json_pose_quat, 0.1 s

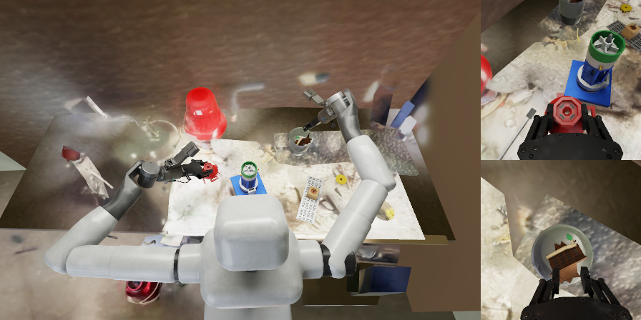R 622 -306 181, 32 19 -93, 51 -86 0, 29. L 404 153 210, 42 -71 -57, -86 -51 1, 36. Camera -124 25 1135, 52 -1 -86, -3 -100 -1
{"right": {"position": [0.622, -0.306, 0.181], "rotation": [0.051, -0.947, -0.259, -0.183], "gripper": 0.029}, "left": {"position": [0.404, 0.153, 0.210], "rotation": [0.231, 0.771, -0.437, 0.401], "gripper": 0.036}}

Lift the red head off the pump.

{"left": {"position": [0.404, 0.168, 0.182], "rotation": [0.236, 0.766, -0.447, 0.398], "gripper": 0.000}}
